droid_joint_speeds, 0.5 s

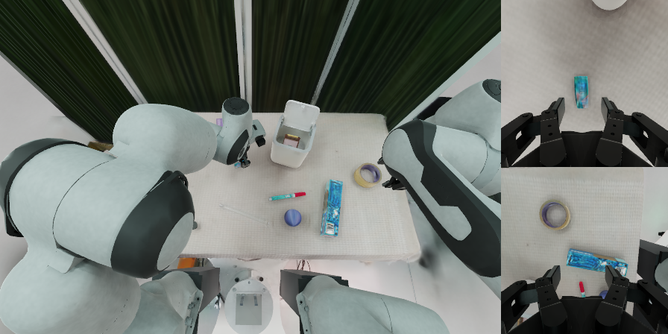R joints -8 -31 -11 -150 -6 120 31, 351 -374 279, 0 0 -100, -100 0 0, 60. L joints -25 19 2 -132 -1 151 -3, 485 51 58, -1 1 -100, -89 -45 0, 48. Camera 109 2 873, 39 1 -92, 3 -100 0

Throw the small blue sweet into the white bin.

[0.00, 0.00, 0.00, 0.00, 0.00, 0.00, 0.00, 0.29, 0.00, 0.08, 0.00, 0.01, -0.01, 0.07, 0.00, 0.43]
